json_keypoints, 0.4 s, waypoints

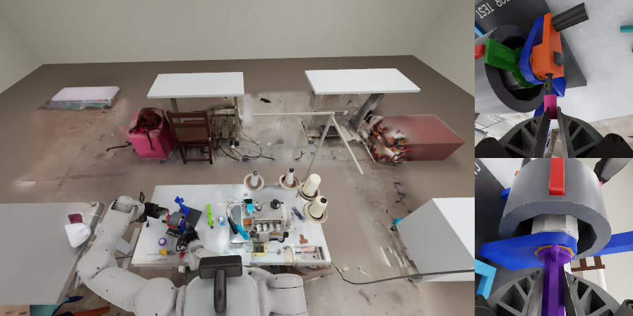R 425 251 77, 86 42 -30, 39 -15 91, 16. L 486 360 130, 28 -59 -76, 74 63 -22, 11. Camera -71 -56 1216, 66 -2 -75, -5 -100 -2
{"right": {"points": [322.7, 200.5, 112.5, 418.4, 254.1, 60.7, 432.3, 248.7, 93.2]}, "left": {"points": [453.0, 430.7, 221.4, 497.9, 370.1, 126.8, 474.7, 350.4, 133.6]}}

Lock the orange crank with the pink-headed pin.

{"right": {"points": [323.4, 202.0, 113.5, 421.6, 255.1, 68.3, 429.8, 252.0, 87.3]}, "left": {"points": [450.8, 431.6, 216.4, 491.5, 367.7, 122.8, 476.7, 355.0, 127.2]}}
